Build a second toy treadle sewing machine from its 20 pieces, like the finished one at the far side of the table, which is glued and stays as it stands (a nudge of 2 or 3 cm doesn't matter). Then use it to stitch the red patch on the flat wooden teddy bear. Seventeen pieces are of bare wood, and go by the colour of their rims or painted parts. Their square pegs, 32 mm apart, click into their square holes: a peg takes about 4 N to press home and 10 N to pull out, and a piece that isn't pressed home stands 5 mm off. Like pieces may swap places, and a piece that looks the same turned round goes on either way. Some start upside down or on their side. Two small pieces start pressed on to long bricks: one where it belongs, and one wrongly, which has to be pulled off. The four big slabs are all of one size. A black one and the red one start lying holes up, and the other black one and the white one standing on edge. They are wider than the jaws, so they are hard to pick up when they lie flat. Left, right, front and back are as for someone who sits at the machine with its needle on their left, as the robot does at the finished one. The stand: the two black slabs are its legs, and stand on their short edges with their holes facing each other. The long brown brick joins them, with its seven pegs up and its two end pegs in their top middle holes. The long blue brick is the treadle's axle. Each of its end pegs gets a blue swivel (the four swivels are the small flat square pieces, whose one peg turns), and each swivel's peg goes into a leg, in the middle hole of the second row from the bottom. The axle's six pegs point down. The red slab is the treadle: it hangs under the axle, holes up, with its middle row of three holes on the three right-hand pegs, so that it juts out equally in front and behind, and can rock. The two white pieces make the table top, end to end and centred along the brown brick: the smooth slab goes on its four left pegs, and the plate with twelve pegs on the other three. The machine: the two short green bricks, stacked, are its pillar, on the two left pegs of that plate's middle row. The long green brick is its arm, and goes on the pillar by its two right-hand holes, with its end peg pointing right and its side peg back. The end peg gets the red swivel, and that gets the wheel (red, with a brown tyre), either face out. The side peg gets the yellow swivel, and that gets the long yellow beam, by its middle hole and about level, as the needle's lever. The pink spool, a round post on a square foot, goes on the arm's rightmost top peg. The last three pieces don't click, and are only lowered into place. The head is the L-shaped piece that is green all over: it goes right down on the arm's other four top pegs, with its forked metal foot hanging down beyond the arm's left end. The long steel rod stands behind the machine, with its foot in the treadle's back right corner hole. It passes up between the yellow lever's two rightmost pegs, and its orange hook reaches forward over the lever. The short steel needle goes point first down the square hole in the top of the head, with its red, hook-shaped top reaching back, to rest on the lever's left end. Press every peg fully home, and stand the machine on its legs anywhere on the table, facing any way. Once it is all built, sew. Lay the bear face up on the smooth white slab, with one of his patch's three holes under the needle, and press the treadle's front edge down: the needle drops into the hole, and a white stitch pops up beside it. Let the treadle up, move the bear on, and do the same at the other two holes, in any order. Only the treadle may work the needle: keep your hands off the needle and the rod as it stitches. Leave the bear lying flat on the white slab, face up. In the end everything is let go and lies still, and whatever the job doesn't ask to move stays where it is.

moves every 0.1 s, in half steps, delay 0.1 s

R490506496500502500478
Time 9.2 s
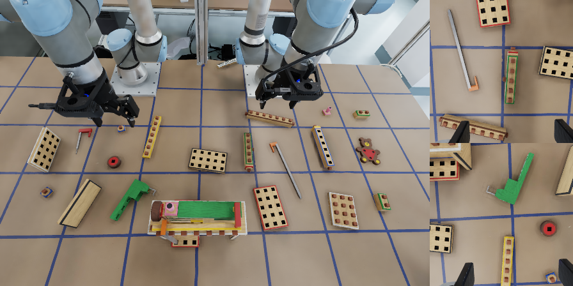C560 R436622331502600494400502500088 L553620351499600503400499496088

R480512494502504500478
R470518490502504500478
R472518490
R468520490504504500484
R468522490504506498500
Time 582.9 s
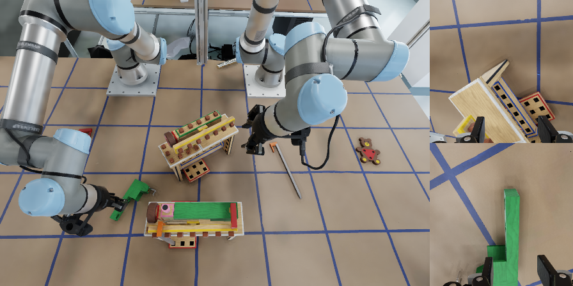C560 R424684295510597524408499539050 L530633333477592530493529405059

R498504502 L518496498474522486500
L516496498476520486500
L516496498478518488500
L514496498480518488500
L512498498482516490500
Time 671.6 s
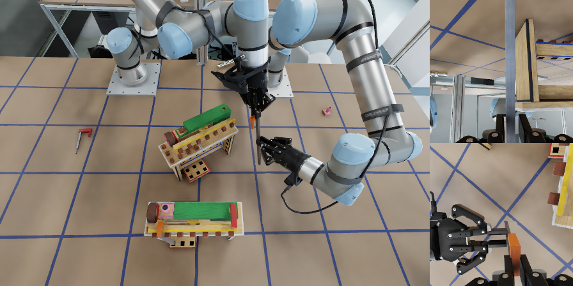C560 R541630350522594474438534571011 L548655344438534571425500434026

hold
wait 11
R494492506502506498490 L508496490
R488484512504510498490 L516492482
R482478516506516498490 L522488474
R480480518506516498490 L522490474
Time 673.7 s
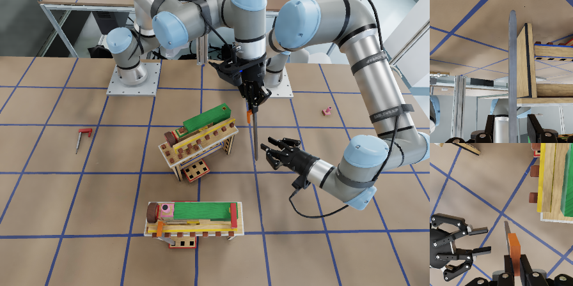C560 R537625353520595476448532579011 L554653340438536570425501434038

R472474504506520498490 L544494488498496494500
R474476500506520498490 L544498498498494492528
R474478496506518498490 L542500506496492490528
R476478492506516500490 L542504514496492488528
R478480490506516500490 L540508522496490488528
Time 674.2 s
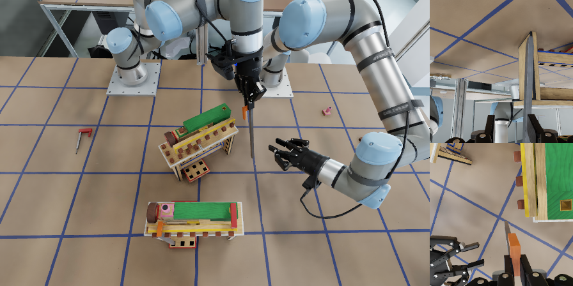C560 R533621353519595476456530585011 L560652339437540567428503431050

R478480488504516500490 L540508524496490486516
R478480488504516500490 L540510526496490486500
R478480486504516498490 L540510526496490486500
R478482488504516498490 L538510526496492488500
R478482486504516498490 L538510526496492488500
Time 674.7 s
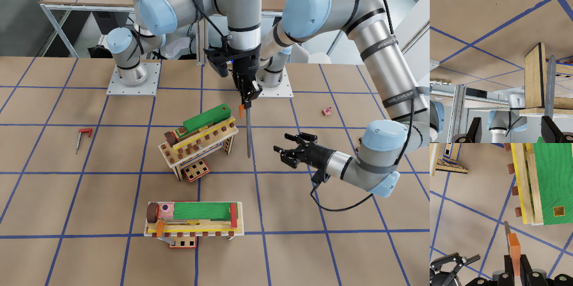C560 R530618351517596477464528589011 L566654343437545563432506427066

R480482486504516498490 L536510528494492488500
R480482486504516500490 L536510528494490488500
R480482484504516500490 L536510530494490486500
R480482484506516500490 L536512530496490486500
R478482484506516500490 L538512530496490486500
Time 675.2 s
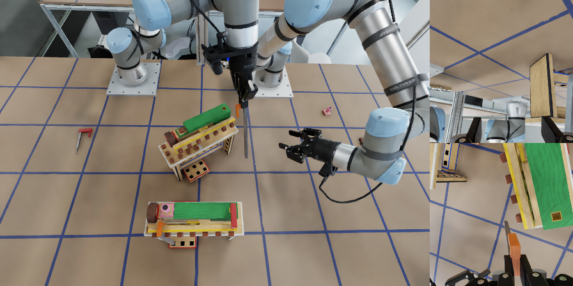C560 R527615349516596478471526592011 L572655347437551559435508424066

R478484482506516500490 L538512532496490486500
R480488484504514500490 L534512530496492488500
R480488484504516500490 L534512530496492488500
R480488484504516500490 L534512530496492488500
R480486482504516500490 L536512530496490488500
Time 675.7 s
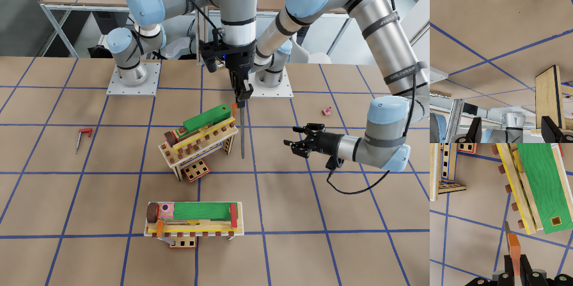C560 R524613347515597479479524595011 L577657351438557555440511421066

R480486482504516500490 L536512530496490486500
R480486482504516500490 L536512530494490486500
R480486482506516500490 L538512530494490486500
R480488482506516500490 L538512530494490486500
R480488482506516500490 L534510528496490488500
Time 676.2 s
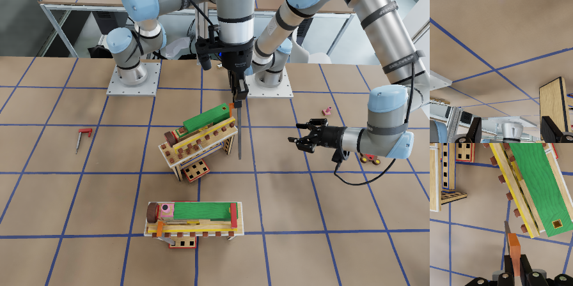C560 R522610344514597480486522597011 L582658355440562550444512418066

R482488484504516498490 L534510528496490488500
R482488484504516498490 L534512530496490488500
R480488482504516500490 L536512530496490488500
R480486482504516500490 L536512530496490486500
R480486482504516500490 L538512530496490486500
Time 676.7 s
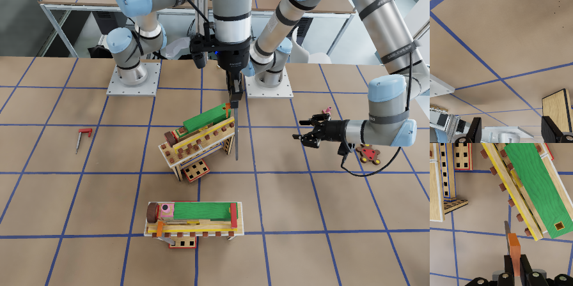C560 R519608342512597481495520598011 L588660360441567545450514415066

R480486482504516500490 L538512530496490486500
R480486482504516500490 L538512532496490486500
R480488482504514500490 L534512530496492488500
R480488482506516500490 L534512530496492488500
R480488482506516500490 L534512530496492488500
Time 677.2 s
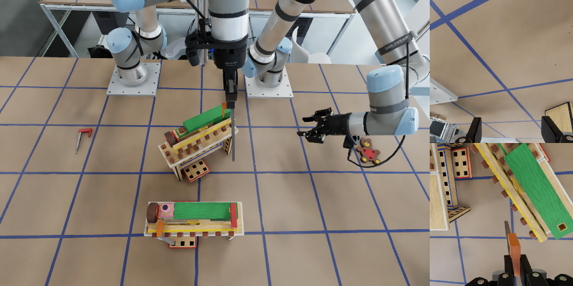C560 R516605339511598482503518598011 L594662364444572541455515412066

R480488482506516500490 L536512530496490488500
R480488482504516500490 L536512530494490486500
R480488482504516500490 L538512530494490486500
R480488482504516500490 L538512530494490486500
R480486482504516500490 L538512530496490486500
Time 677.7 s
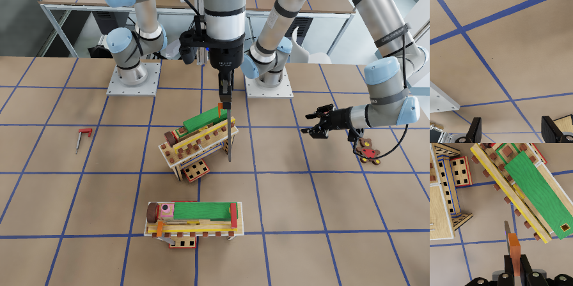C560 R513603337510598483511516598011 L599663369447577536461516409066

R482488484504516500490 L534510528496492488500
R482488484504516500490 L534510528496492488500
R482488484504516500490 L534512530496492488500
R480488482504516500490 L536512530496490488500
R480486482504516500490 L538512530496490486500
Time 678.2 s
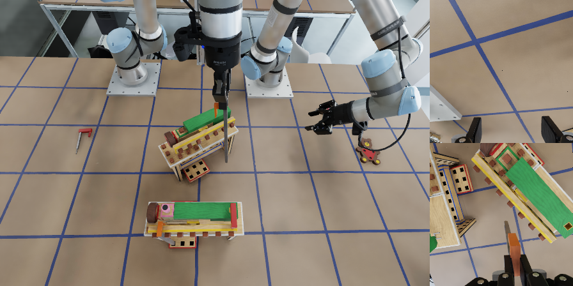C560 R510600334509598484519514597011 L605665373451581532466516407066

R480486482504516500490 L538512530496490486500
R480486482504516500490 L538512530496490486500
R480486482504516500490 L538512532496490486500
R480488484504516500490 L534512530496490488500
R480488484504516500490 L534512530496490488500
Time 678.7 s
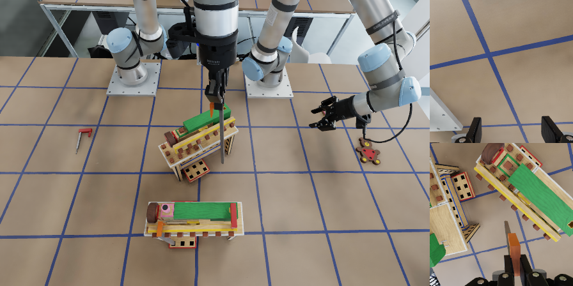C560 R507598332508599485527512595011 L610667378455585528472516405066

R480488482504516500490 L534512530496490488500
R480488482506516500490 L536512530494490488500
R480488482506516500490 L538512530494490486500
R480488482506516500490 L538512530494490486500
R480486482504516500490 L538512530496490486500
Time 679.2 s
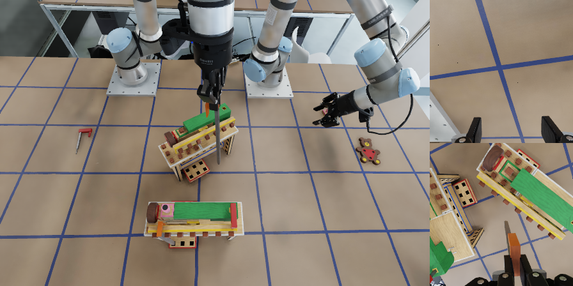C560 R504595329507599487535510593011 L616668382460589523478515404066

R480486482504516500490 L538512530496490486500
R482488484504516500490 L534510528496492488500
R482490484504516500490 L534510528496492488500
R482490482504516500490 L536510530496492488500
R480490482504516500490 L536512530496492488500
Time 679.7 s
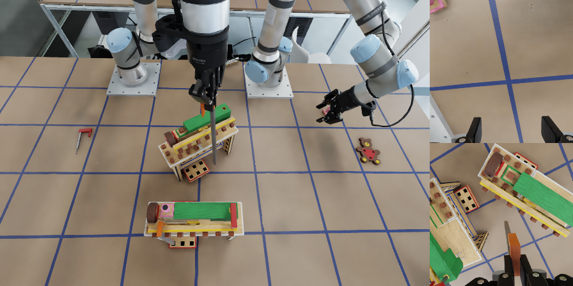C560 R502593327506599488543508590011 L621670386465592519483514402066

R480490480504516500490 L538512530496490488500
R478490480504516500490 L538512530496490486500
R478490480504516500490 L538512532496490486500
R478492480504516500490 L538512532494490486500
R480492482504516500490 L536510530496492488500
